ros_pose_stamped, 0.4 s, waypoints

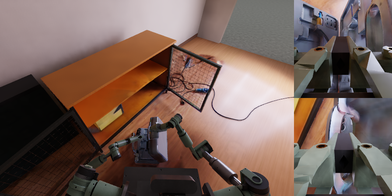R 509 73 355, 32 41 -85, -2 -90 -44, 0. L 470 158 303, 54 -59 -61, -2 -73 68, 0. Camera -97 78 1455, 67 3 -74, 3 -100 -1
right_pose: {position: {x: 0.5094, y: 0.0735, z: 0.3548}, orientation: {x: -0.961, y: 0.046, z: -0.155, w: 0.222}}
right_gripper: {position: 0.0000}
left_pose: {position: {x: 0.4702, y: 0.1575, z: 0.3028}, orientation: {x: 0.891, y: 0.093, z: 0.265, w: 0.356}}
left_gripper: {position: 0.0000}

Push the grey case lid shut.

right_pose: {position: {x: 0.5084, y: 0.0983, z: 0.3446}, orientation: {x: -0.961, y: 0.050, z: -0.169, w: 0.216}}
left_pose: {position: {x: 0.4707, y: 0.1592, z: 0.3002}, orientation: {x: 0.893, y: 0.093, z: 0.263, w: 0.353}}
